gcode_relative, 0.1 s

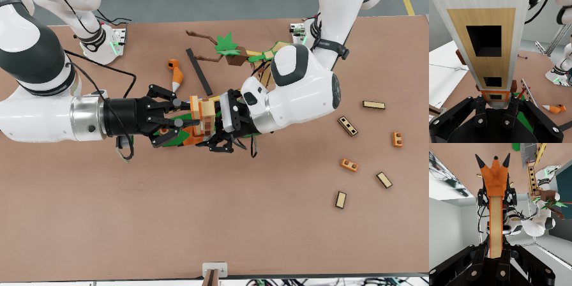R 622 -20 557, -10 98 -18, -99 -8 10, 31. L 606 -18 400, 1 -82 -57, -99 -9 10, 53. Camera 867 30 1046, -34 -1 -94, 2 100 -2

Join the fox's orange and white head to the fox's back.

T1 G91 G1 X0.3 Y-0.1 Z-0.7 A0.0 B0.0 C0.0 S0.0
T2 G91 G1 X0.8 Y-0.9 Z-0.2 A-0.4 B-0.8 C0.8 S12.3
